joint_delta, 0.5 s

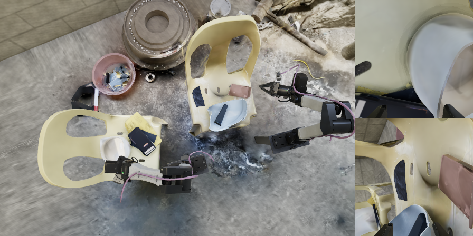R joints -11 97 26 15 -54 33, 309 -214 144, 49 73 -48, -17 -46 -87, 25. L joints 71 93 55 -38 -2 -71, 103 600 164, 5 25 -97, 62 75 23, 37. Camera 171 303 1388, 8 -2 -100, -26 -97 0

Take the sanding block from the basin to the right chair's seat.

R493485509445481481501 L501326550268501502501
